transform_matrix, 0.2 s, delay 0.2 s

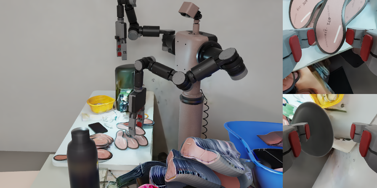R 344 -487 391, 0 0 -100, 0 -100 0, 106. L 436 118 78, 2 -9 -100, -74 -67 5, 70. Camera 945 1617 889, -32 -88 -34, -94 34 0
right matrix: 1.000 0.002 -0.003 0.344 0.002 -1.000 0.003 -0.487 -0.003 -0.003 -1.000 0.391; gripper: 0.106
left matrix: 0.676 -0.737 0.020 0.436 -0.733 -0.675 -0.089 0.118 0.079 0.046 -0.996 0.078; gripper: 0.070

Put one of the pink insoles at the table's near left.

right matrix: 1.000 0.003 -0.002 0.344 0.003 -1.000 0.003 -0.487 -0.002 -0.003 -1.000 0.391
left matrix: 0.706 -0.707 0.033 0.438 -0.703 -0.706 -0.090 0.135 0.087 0.040 -0.995 0.083; gripper: 0.069
